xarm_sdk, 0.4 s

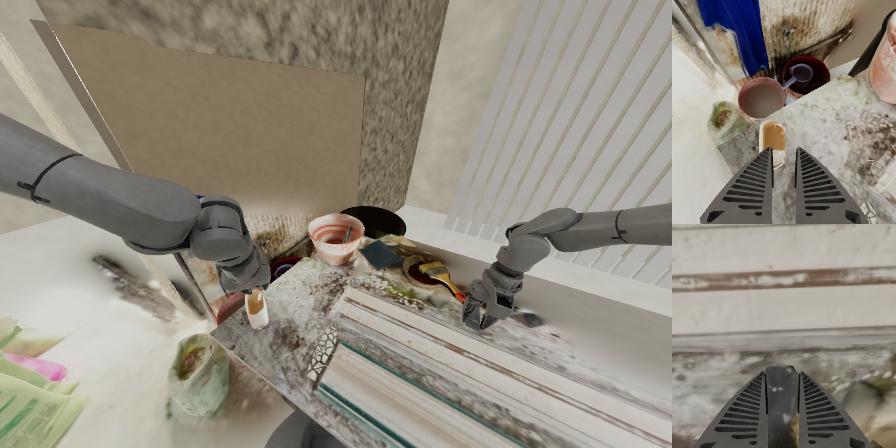R 412 -440 16, -1 -1 -100, 51 86 -1, 43. L 423 254 170, 39 15 -91, 37 -93 0, 31. Base. Camera 44 26 638, 84 -1 -54, 0 -100 1
right.set_servo_cartesian([411.7, -440.5, 16.1, -179.6, -0.1, 149.6])
right.set_gripper_position(303)
left.set_servo_cartesian([422.6, 254.1, 169.9, 179.8, -24.8, 21.9])
left.set_gripper_position(220)
base.move(0.0, 0.0, 0.0)

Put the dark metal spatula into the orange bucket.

right.set_servo_cartesian([398.3, -462.3, 52.8, -179.0, -0.5, 149.7])
right.set_gripper_position(274)
left.set_servo_cartesian([422.9, 254.2, 169.7, 179.9, -24.8, 21.9])
left.set_gripper_position(229)
base.move(-0.2, 0.2, 0.0)
